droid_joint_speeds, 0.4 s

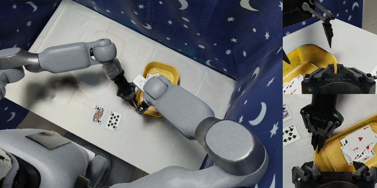R joints 50 58 -119 114 85 -38 -10, 362 -165 98, 1 9 -100, 96 -28 -2, 94. L joints 27 -66 34 -79 -10 -5 69, 326 -131 60, -40 -72 -57, -80 58 -16, 7. Camera 192 -219 1152, 18 9 -98, 45 -89 0

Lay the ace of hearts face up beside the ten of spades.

[-0.12, 0.54, -0.11, -0.76, -0.79, 0.74, -0.90, 0.07, 0.00, 0.00, 0.00, 0.00, 0.00, 0.00, 0.00, 1.00]
